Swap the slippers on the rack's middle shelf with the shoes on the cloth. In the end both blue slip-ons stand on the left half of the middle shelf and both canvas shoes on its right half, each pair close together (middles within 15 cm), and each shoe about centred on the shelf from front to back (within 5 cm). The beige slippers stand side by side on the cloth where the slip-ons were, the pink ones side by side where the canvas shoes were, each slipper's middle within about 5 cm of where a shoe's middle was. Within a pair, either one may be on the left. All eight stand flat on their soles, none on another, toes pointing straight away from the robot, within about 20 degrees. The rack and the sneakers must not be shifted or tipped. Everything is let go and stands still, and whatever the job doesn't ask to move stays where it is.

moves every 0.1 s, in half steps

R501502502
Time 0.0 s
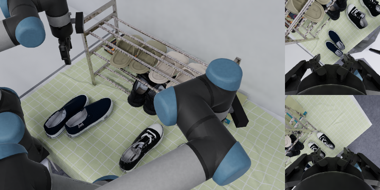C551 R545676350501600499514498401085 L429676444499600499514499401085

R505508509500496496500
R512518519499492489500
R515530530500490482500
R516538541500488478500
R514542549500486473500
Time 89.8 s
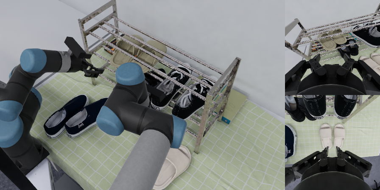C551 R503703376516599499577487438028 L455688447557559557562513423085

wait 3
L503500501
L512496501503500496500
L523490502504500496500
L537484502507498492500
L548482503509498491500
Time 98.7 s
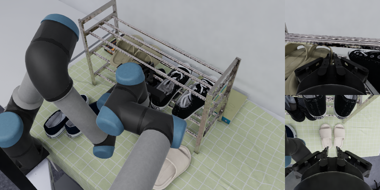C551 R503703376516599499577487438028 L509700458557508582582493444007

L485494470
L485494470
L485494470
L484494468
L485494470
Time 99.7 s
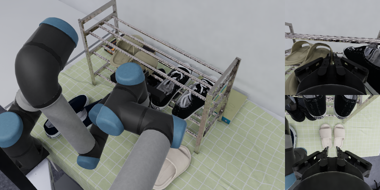C551 R503703376516599499577487438028 L504699447557508582582493444007

L485496470
L485496470
L483496471
L485494470
L485494470
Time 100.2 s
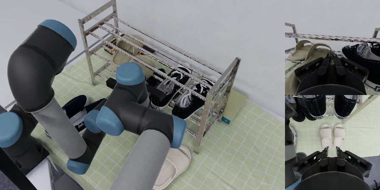C551 R503703376516599499577487438028 L500699439557508582582493444007

L489496479
L487492482495504498493
L484488481491508496493
L479484477488512495493
L481484476489512496493
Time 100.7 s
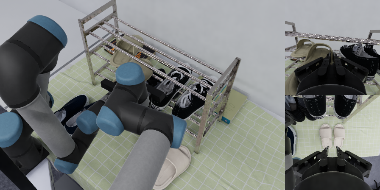C551 R503703376516599499577487438028 L497698435561511578579489440007

L481484476489510496493
L482484478491510496493
L482484478491510496493
L482484478491510496493
L481482476489510496493
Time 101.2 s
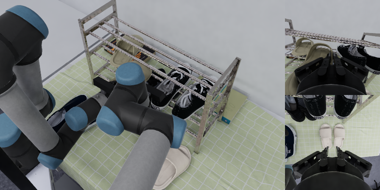C551 R503703376516599499577487438028 L493694429567515572574483435007

L481484476489510496493
L481482476489512496493
L483486479491510496493
L472472463483518493493
L460462446476526492493
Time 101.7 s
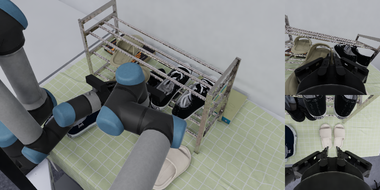C551 R503703376516599499577487438028 L488690423575520563566474430008

L452444432470534490493
L456442435473532491493
L463430436475534490493
L468422436477534489493
L493404450487532491493
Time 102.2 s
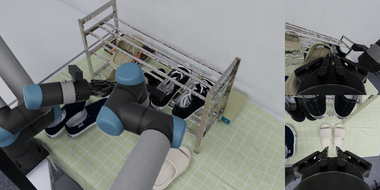C551 R503703376516599499577487438028 L479675408590524536544456421008

L516392465495526494493
L551394499512514496493
L570404519520506499493
L551446521518500500493
L521478510506500499493
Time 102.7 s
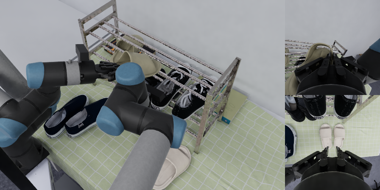C551 R503703376516599499577487438028 L490656408593521530536462415008

hold
hold
hold
hold
L504498504
L516494519503494501493
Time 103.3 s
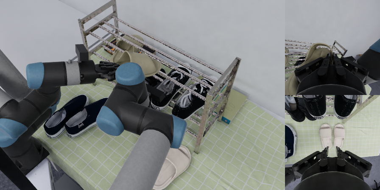C551 R503703376516599499577487438028 L490655409593520530536462415008

L533490539507490501493
L550490564512484501493
L566496590515480499493
L573506618515476499493
L574520642518476500493
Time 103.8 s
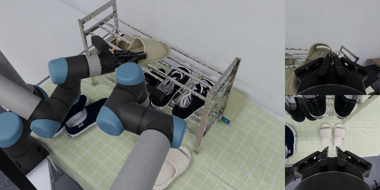C551 R503703376516599499577487438028 L503655427588516545548470417008

L566534662519476502493
L552546671521476503493
L534554669519476502493
L518556655517480503493
L505548625513484503493
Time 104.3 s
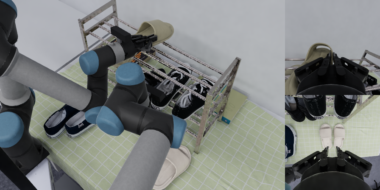C551 R503703376516599499577487438028 L512666464578510562563483424008

L499532579510490502493
L499514534504494500493
L500502509
hold
hold
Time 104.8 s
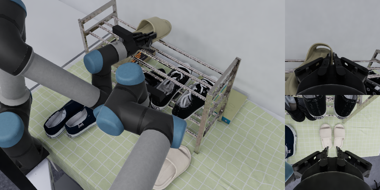C551 R503703376516599499577487438028 L512669471575508565566485426008

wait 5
L500506500
L500512500
L500518500
L500520500
L500516500500500500523
L500512500500500500523
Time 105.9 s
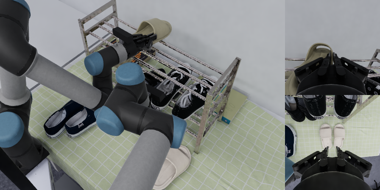C551 R503703376516599499577487438028 L512672471576508565565485426013

L500508500499500503523
L500506500499500503512
L499506498
L497504499
L500504500
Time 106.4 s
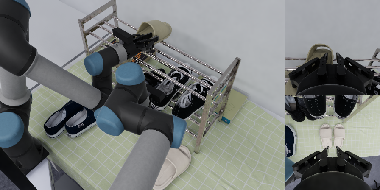C551 R503703376516599499577487438028 L512672471575508565566485426030

hold
hold
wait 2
L471474474
L442448451
L426428434501496488500
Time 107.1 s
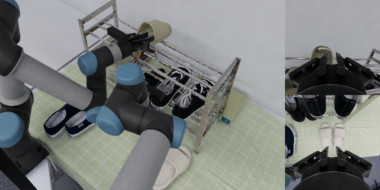C551 R503703376516599499577487438028 L505667466575508565566485426030

L433430438502492477500
L438434435503492474500
L436434436504494480500
L437432433504496487500
L437430433506496490500
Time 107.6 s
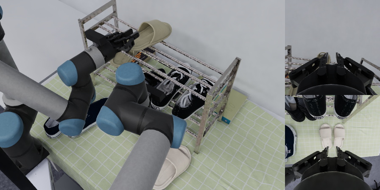C551 R503703376516599499577487438028 L491651451572495569567477429030

L439432432506498495500
L439432432507498496500
L460458457
L484482481
hold
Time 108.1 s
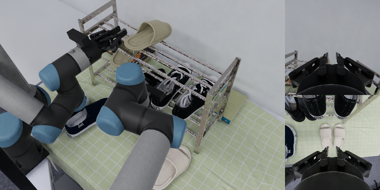C551 R503703376516599499577487438028 L482641441571491570567478429030

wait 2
L504518503499498503500
L512564510497494508500
L520626521494486514500
L514676536492478520500
L497698547492470524500
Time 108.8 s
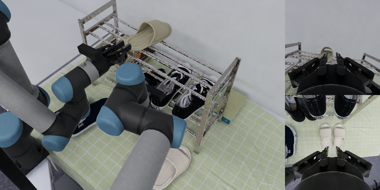C551 R503703376516599499577487438028 L484665445564500577575482437030

L472698555494468523500
L455674554497470521500
L449634546499476516500
L462584531499484512500
L480536514500492504500
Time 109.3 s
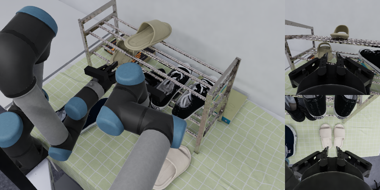C551 R503703376516599499577487438028 L477696455549510587587492452030

L494508505
hold
hold
hold
L505502511
L511504521500498500500
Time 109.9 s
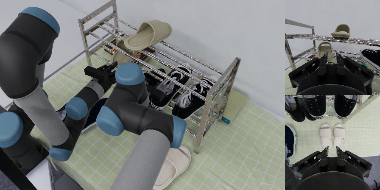C551 R503703376516599499577487438028 L476698456547510588588493453030

L514504529500496500500
L515504530
L517504529500496500500
L517504529
L516504528500496500500
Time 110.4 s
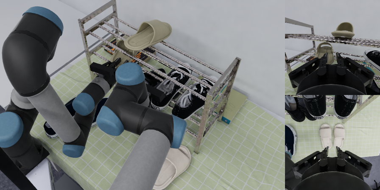C551 R503703376516599499577487438028 L480698463545510589589492456030

L509504518
L511504517
L513504521500498500500
L517504529
L515504530
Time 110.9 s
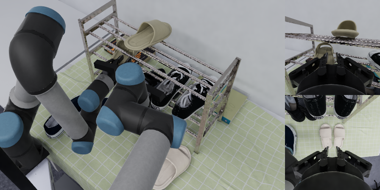C551 R503703376516599499577487438028 L482699468543510590590492458030

L515504530500498500500
L515504530
L517504529500496500500
L512504519
L511504517
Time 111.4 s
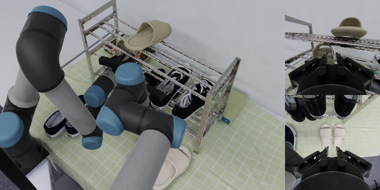C551 R503703376516599499577487438028 L485700474541509591591492459030

L511504521
L515504530
L515504530
L515504530
L510504520
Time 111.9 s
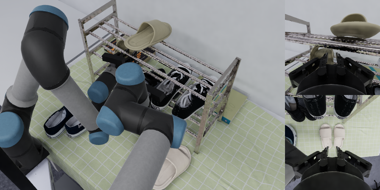C551 R503703376516599499577487438028 L488700480541509591591492459030

L506504513
L505502509
L506502513
L507502514
L506504508500500500470
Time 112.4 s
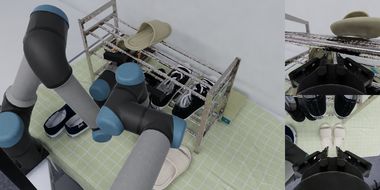C551 R503703376516599499577487438028 L489701483541509591591492460030

L504502504500500500470
L503502501500500500471
L503500501500500500486
L500500500500500500493
L500500500500500500493
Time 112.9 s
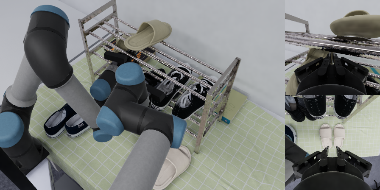C551 R503703376516599499577487438028 L490701483541509591591492460007

L500500500500500500493
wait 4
L498494496
L496488493
L492488484
L489494474
L486498469500502500493
L486496469
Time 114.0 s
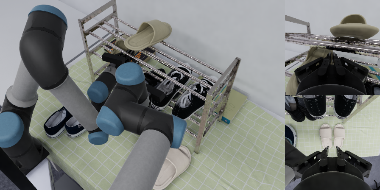C551 R503703376516599499577487438028 L488700479541510591591493459007

L485496470500504500493
L485496470
L486496473
L486496473
L486496471499502498493
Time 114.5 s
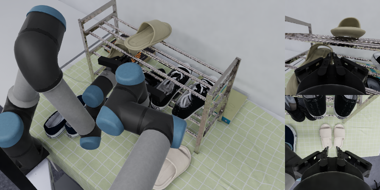C551 R503703376516599499577487438028 L485700472543510590590493458007

L484496468
L485494470499504498493
L485496470
L485496470
L486496473
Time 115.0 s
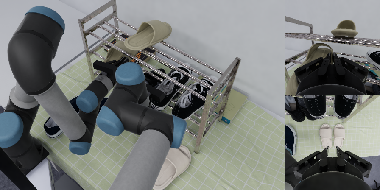C551 R503703376516599499577487438028 L481699466544510589590492456007

L486496473500502500493
L486496473
L485496470500504500493
L485496470
L485498470
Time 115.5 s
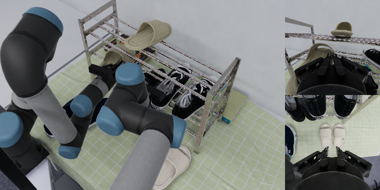C551 R503703376516599499577487438028 L478699459546510588589493454007

L485496470501502497493
L486496473
L486492476495506498493
L484488477488510499493
L483484475484514499493
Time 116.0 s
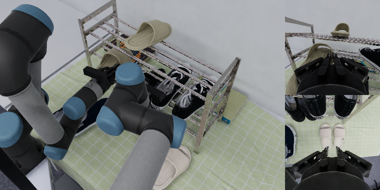C551 R503703376516599499577487438028 L475698453550514585587491451007

L485484474486514498493
L488488481488508499493
L479480472484514499493
L471470461475520499493
L460458451468528498493
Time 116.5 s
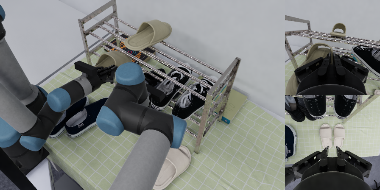C551 R503703376516599499577487438028 L471693447560526576580483442007

L459458454468528498493
L454452458470528499493
L452448459470528499493
L444434468469528500493
L437426473469528500493
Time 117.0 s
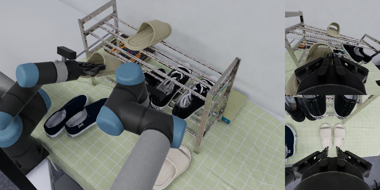C551 R503703376516599499577487438028 L459681438574542552566468432007

L430414495476524501493
L428410509482520500493
L429408533494514501493
L435410544500508500493
L442416563508502503493
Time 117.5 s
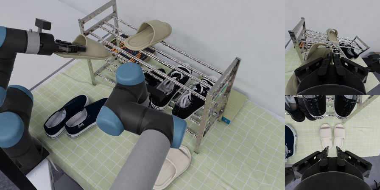C551 R503703376516599499577487438028 L444661443579547538557463427007

L446420570512498501493
L467450550510498502493
L486478521
hold
hold
